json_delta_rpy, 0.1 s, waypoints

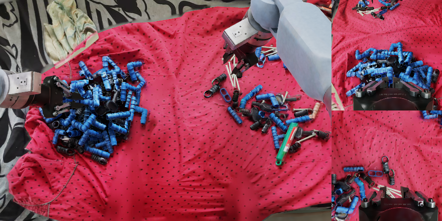R 672 -140 58, 2 17 -99, 86 50 10, 32. L 581 218 90, 16 -56 -82, -98 3 -21, 10. Camera 179 44 1107, 34 -2 -94, -5 -100 0

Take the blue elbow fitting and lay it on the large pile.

{"right": {"position": {"x": 0.5, "y": -0.2, "z": -0.4}, "rotation": {"roll": 0.0, "pitch": -0.1, "yaw": 0.0}, "grip": 0.31}, "left": {"position": {"x": -1.5, "y": -0.3, "z": -14.7}, "rotation": {"roll": 0.1, "pitch": 0.2, "yaw": -0.3}, "grip": 0.00}}
